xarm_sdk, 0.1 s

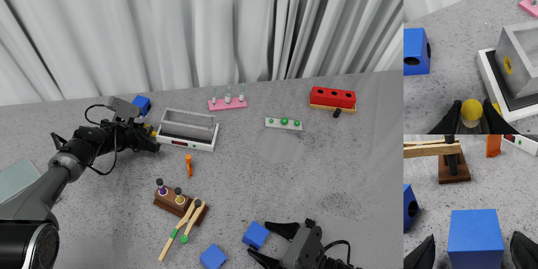R 185 -105 30, 65 67 -34, 72 -69 1, 62. L 512 134 40, 66 -48 -58, -58 -81 1, 17. Camera 8 50 657, 60 -8 -80, -14 -99 0
right.set_servo_cartesian([184.8, -104.8, 29.8, 178.7, -69.9, 47.3])
right.set_gripper_position(527)
left.set_servo_cartesian([511.7, 134.2, 39.7, 179.3, -54.8, -35.1])
left.set_gripper_position(146)

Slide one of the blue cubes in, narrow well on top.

right.set_gripper_position(495)
left.set_servo_cartesian([512.8, 135.1, 39.7, 180.1, -54.5, -36.0])
left.set_gripper_position(0)
